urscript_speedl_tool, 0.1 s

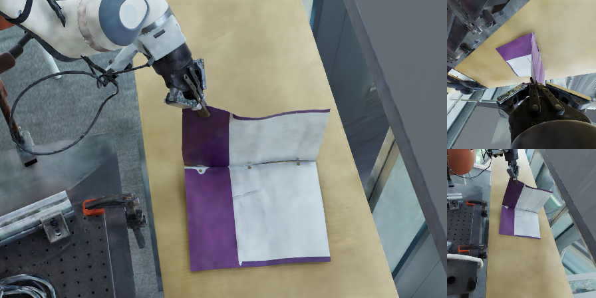R -41 1026 704, 44 84 -33, 35 18 92, 2. Camera 1258, 0 86 52, 100 0 0

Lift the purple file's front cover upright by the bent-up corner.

speedl(in_tool([0.041, 0.091, 0.002, 0.03, 0.07, 0.00]), a=5)
rq_move(210)
